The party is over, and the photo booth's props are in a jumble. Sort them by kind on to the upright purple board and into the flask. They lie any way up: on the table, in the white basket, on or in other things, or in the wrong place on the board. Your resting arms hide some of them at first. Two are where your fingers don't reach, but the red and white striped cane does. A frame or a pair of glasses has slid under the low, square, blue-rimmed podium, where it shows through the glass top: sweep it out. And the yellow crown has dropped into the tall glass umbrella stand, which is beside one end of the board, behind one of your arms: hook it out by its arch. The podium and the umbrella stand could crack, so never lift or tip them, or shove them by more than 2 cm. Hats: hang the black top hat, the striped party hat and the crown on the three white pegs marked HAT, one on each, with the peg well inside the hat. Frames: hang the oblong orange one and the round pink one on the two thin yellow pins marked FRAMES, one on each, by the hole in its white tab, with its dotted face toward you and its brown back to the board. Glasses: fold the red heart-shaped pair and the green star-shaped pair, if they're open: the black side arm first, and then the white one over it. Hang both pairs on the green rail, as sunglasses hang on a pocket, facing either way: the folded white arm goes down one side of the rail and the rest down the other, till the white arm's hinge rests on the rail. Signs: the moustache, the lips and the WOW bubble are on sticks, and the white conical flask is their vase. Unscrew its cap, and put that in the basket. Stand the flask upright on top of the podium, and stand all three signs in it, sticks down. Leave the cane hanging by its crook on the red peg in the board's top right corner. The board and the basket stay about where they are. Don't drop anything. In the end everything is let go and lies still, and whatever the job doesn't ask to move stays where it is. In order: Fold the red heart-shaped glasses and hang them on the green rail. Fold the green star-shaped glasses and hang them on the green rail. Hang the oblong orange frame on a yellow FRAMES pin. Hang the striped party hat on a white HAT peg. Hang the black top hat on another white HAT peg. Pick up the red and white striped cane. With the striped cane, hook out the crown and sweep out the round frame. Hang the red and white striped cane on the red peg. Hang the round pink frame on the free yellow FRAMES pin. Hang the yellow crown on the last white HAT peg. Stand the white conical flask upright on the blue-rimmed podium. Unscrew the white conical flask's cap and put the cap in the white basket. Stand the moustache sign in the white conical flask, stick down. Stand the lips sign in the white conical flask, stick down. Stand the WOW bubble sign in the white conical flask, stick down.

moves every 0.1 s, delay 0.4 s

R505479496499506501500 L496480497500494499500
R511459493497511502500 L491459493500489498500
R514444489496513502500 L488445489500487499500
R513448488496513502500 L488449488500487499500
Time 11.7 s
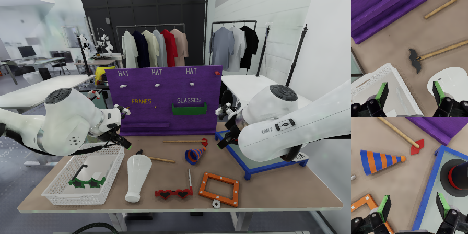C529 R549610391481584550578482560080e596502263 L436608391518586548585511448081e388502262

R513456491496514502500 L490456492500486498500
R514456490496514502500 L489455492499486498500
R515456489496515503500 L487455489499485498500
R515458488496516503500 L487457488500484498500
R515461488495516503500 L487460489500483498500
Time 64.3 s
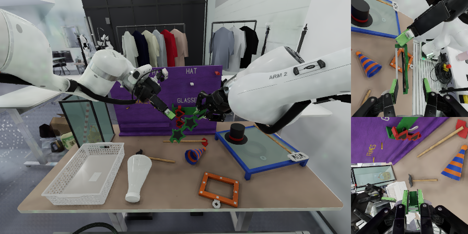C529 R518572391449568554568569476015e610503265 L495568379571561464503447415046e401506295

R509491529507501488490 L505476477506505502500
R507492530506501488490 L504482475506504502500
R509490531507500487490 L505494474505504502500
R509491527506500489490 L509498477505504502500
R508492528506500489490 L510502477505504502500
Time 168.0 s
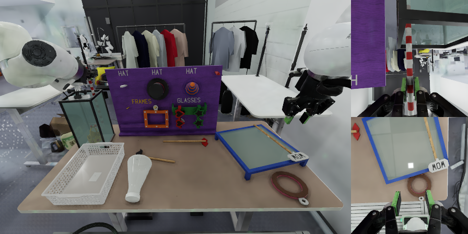C529 R600573370500597525600501499045e587510234 L392545440481541589402500480012e391502275

L495498499
L490500498
L486500496
L487499496
L489500496
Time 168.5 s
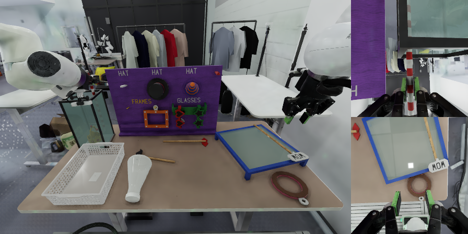C529 R600573370500597525600501499045e587510234 L392550440481541589402500479012e391502277

L489500497
L488500497
L487500497
L493500497
L498500499
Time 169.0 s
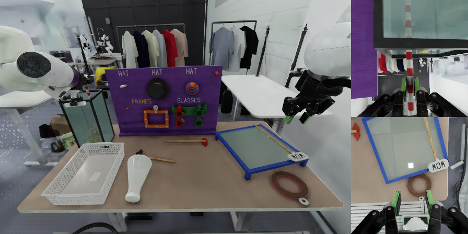C529 R600573370500597525600501499045e587510234 L385550438481541589402500479012e390502276

L501493500
L500488500
L500484499
L500487499
L500487499
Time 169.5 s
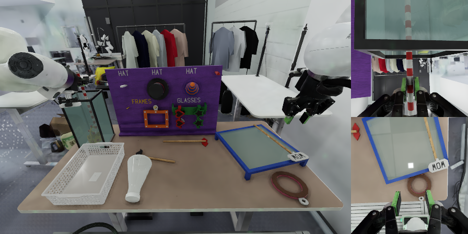C529 R600573370500597525600501499045e587510234 L382550438482541589402500480012e390502275

L499486500
L500486499
L500486499
L500487499
L499486500
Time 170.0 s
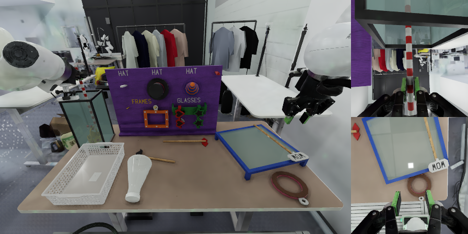C529 R600573370500597525600501499045e587510234 L382542438482541590402500480012e389501273

L499492500
L500498500
hold
hold
hold
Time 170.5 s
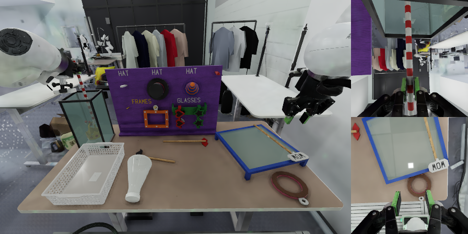C529 R600573370500597525600501499045e587510234 L382535437481541589402500480012e388501270

hold
hold
hold
hold
hold
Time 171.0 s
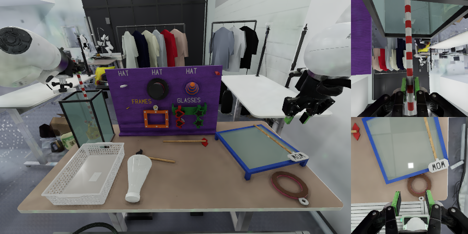C529 R600573370500597525600501499045e587510234 L382535437481541589402500480012e388501270

hold
hold
hold
hold
hold
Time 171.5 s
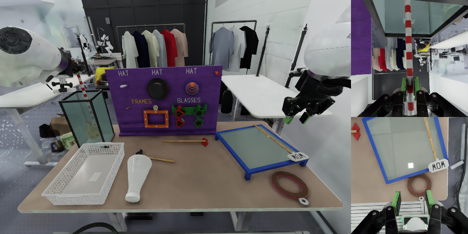C529 R600573370500597525600501499045e587510234 L382535437481541589402500480012e388501270

hold
hold
hold
hold
hold
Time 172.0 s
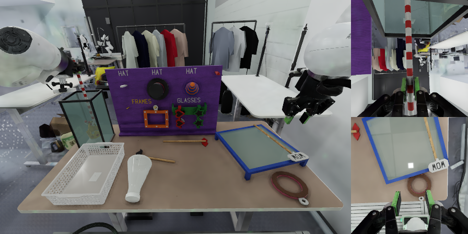C529 R600573370500597525600501499045e587510234 L382535437481541589402500480012e388501270

hold
hold
hold
hold
hold
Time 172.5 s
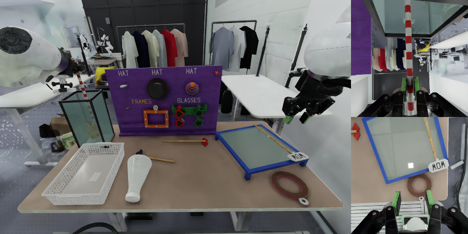C529 R600573370500597525600501499045e587510234 L382535437481541589402500480012e388501270

hold
hold
hold
hold
hold
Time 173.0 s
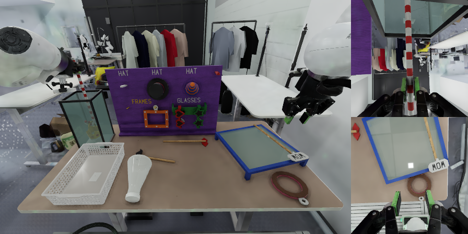C529 R600573370500597525600501499045e587510234 L382535437481541589402500480012e388501270

hold
hold
hold
hold
hold
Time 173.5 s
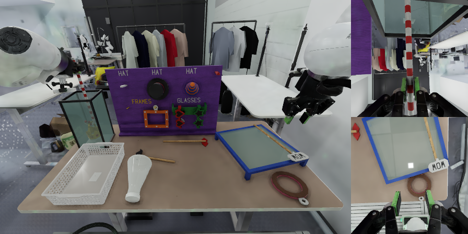C529 R600573370500597525600501499045e587510234 L382535437481541589402500480012e388501270

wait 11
L504481501500500501490
L509463501500500503490
L511452501499500504490
L511457500499500503490
L510459502499500503490
L510458502499500503490
L511457501498500503490
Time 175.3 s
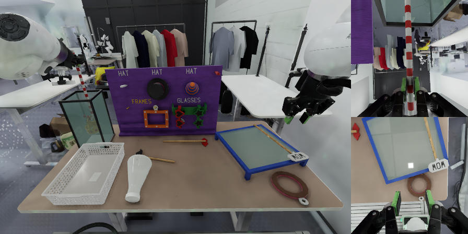C529 R600573370500597525600501499045e587510234 L385522438480540589402496480012e387502269

L510457502498500504490
L512458503499500504490
L514459504499499505490
L522464506498499509490
L528467508497499512490
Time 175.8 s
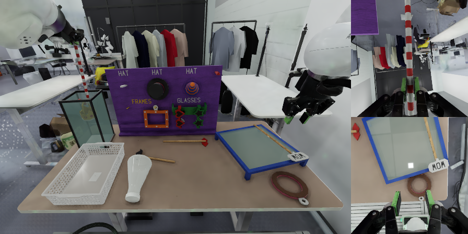C529 R600573370500597525600501499045e587510234 L391500438478541589402490481012e387502270

L532469509497500513490
L530469509497499514490
L526469502497498511490
L525470497498496508490
L516471481499493501490
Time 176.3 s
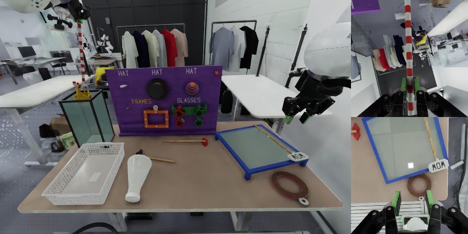C529 R600573370500597525600501499045e587510234 L403482441472540587406473482012e391502279

L510473469500490495490
L510479464500491494490
L512483467501492494490
L509492482501495496490
L512498484501497497490
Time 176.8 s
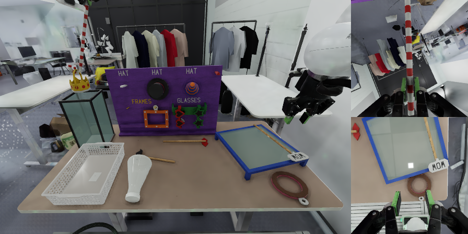C529 R600573370500597525600501499045e587510234 L414468435461541583410465475012e397503287

L518502483501498496490
L527510479501500497490
L527513482501502498490
L517514491
L519513492501502498490
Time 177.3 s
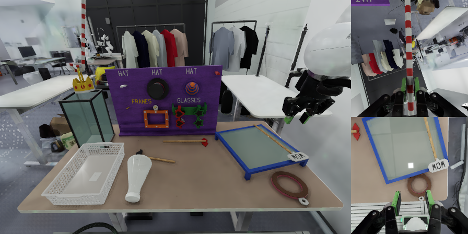C529 R600573370500597525600501499045e587510234 L422464424459544580409473468012e398503285

L524515490502503498490
L523515490502504498490
L520516490502503498490
L522515491501503498490
L523516490501503498490
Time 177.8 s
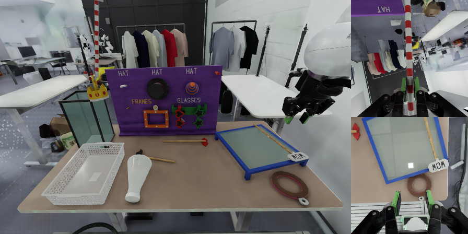C529 R600573370500597525600501499045e587510234 L436471417465545582407477472012e397502279

L522515490501503498490
L522515490502503498490
L523515490501503498490
L522515491501503498490
L523516492502504498490
